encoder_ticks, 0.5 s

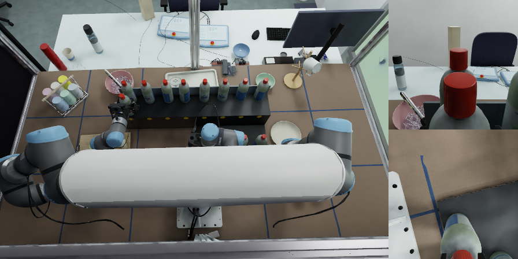R joints 16 -48 121 -119 100 4, 249 -53 212, 0 1 -100, 96 -27 -1, 39. L joints -32 -86 -117 -139 -47 -60, 551 401 299, 94 -1 -34, -1 -100 0, 79. Camera -149 16 1496, 39 0 -92, -3 -100 -1
2227,1498,3426,698,3189,2096,39,1681,1071,717,465,1509,1368,79

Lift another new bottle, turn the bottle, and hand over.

2234,1520,3440,660,3194,2103,0,1681,1071,717,465,1509,1368,88
